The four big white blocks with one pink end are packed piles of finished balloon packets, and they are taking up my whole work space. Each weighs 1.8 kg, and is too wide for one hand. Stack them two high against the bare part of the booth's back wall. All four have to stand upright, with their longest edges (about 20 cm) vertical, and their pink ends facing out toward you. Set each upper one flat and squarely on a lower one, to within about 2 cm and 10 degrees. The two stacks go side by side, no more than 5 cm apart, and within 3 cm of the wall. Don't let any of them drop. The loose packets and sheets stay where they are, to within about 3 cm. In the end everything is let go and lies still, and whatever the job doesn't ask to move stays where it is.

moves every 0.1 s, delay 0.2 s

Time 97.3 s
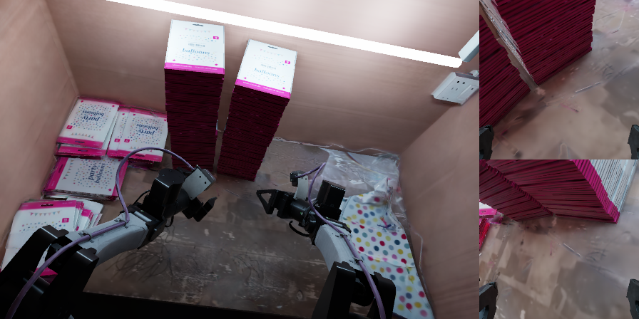C556 R553692351443553563579556524088 L505695352556551565570511430089

done
